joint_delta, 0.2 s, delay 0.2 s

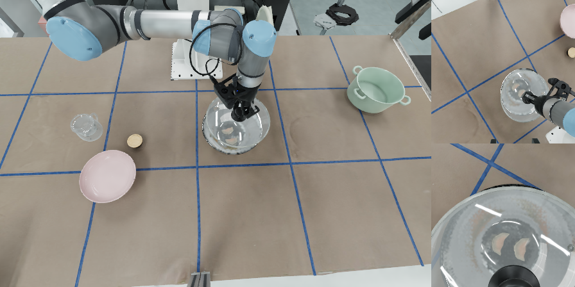R joints 28 -15 66 -101 109 129, 457 157 194, 0 -1 -100, -87 -49 1, 45. L joints -88 -159 -91 -12 -148 36, 607 324 636, -12 -20 -97, -49 -84 24, 40. Camera 857 24 807, -41 6 -91, 6 100 3

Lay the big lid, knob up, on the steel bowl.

R502483503513501499460 L500500500500500500501
